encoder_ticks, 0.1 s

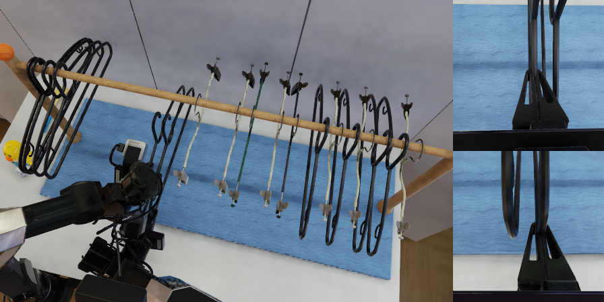R joints 78 129 -90 24 -63 60, 240 69 83, 92 0 -40, 0 -100 1, 4. L joints -49 104 -84 31 35 -37, 334 95 166, 76 1 -65, 1 -100 0, 4. Camera 51 -167 982, 41 10 -91, 24 -97 0
2930,3517,1022,2324,1337,2734,4,1492,3234,1096,2405,2448,1625,4

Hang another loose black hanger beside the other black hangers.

2931,3514,1022,2321,1332,2735,0,1492,3234,1096,2405,2448,1625,0
